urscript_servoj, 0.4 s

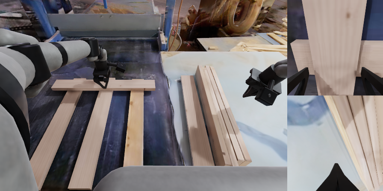R joints -67 75 -68 -88 -32 -50 -38, 452 -334 117, 18 21 -96, 48 83 27, 0. L joints -65 28 -64 -52 -7 13 -67, 621 253 39, 6 0 -100, -100 0 -6, 77. Torso joints 709. Base. Camera 64 60 505, 70 0 -71, 0 -100 0
servoj([-1.1609, 1.3176, -1.1949, -1.5427, -0.5580, -0.8768, -0.6622]) # right
rq_move(255) # right
servoj([-1.1279, 0.4944, -1.1201, -0.9115, -0.1274, 0.2237, -1.1731]) # left
rq_move(37) # left
set_torso([0.709])
set_base([0.000, 0.000, 0.0000])

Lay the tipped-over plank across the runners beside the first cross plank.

servoj([-1.2073, 0.5694, -1.1995, -1.0967, -0.0815, 0.1976, -1.1867]) # left
rq_move(33) # left
set_base([0.000, 0.000, -0.0001])
